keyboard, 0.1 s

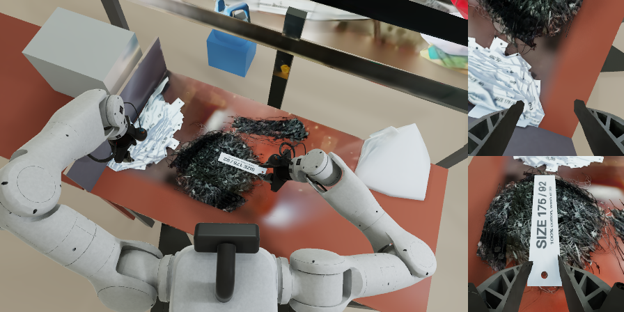R 109 1079 386, -60 76 23, 36 0 93, 32. L -307 985 416, 4 100 -1, -3 0 -100, 60. Camera 1203, 1 93 38, 100 -2 0

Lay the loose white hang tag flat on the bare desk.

R> x5 L> a7 s9 q1 l2
